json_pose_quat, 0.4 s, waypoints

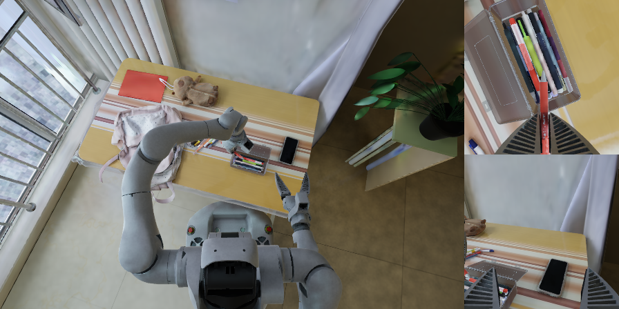R 335 -265 198, 93 -1 -38, 0 -100 1, 119. L 494 -17 77, 1 2 -100, -79 61 1, 11. Camera 52 2 1277, 33 -1 -94, -1 -100 1
{"right": {"position": [0.335, -0.265, 0.198], "rotation": [0.004, 0.830, 0.000, 0.558], "gripper": 0.119}, "left": {"position": [0.494, -0.017, 0.077], "rotation": [0.006, -0.441, 0.897, 0.006], "gripper": 0.011}}

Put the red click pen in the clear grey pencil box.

{"left": {"position": [0.475, -0.069, 0.075], "rotation": [0.007, -0.568, 0.823, 0.008], "gripper": 0.000}}
